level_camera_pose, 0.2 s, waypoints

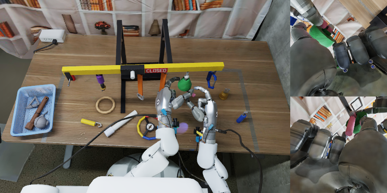R 201 788 465, -65 3 76, -72 28 -63, 42, tips -58 -135 237, -56 -185 236, -27 -142 137, -6 -144 132, 16 -145 128. L 172 779 493, 80 21 56, -59 17 79, 72, tips -58 128 228, -58 214 228, -21 153 128, -1 156 123, 20 157 118. Camera 1015, 0 87 50, 100 0 0
R550697366435503576428528437042t500500500i500500500m500500500r500500500l500500500 L543695373580521556441517579072t500500500i500500500m500500500r500500500l500500500

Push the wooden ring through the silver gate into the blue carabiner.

R550697366435503576428528437073t495511501i495487501 L543695373580521556441517579077t500499500
